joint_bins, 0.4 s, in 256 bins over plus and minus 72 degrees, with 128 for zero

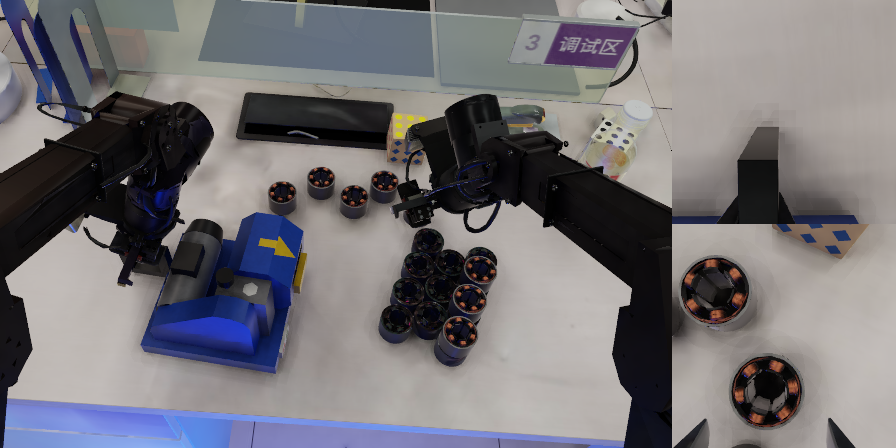R joints 12 119 92 -32 -3 -7, 501 -179 62, 45 16 -88, 34 -94 0, 55. L joints -20 127 110 -74 -19 -99, 421 213 60, 6 31 -95, 98 -18 0, 14. Camera 3 -2 715, 58 -5 -82, -3 -100 4

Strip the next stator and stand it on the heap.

128 130 130 128 128 128 164 128 128 128 128 128 128 0
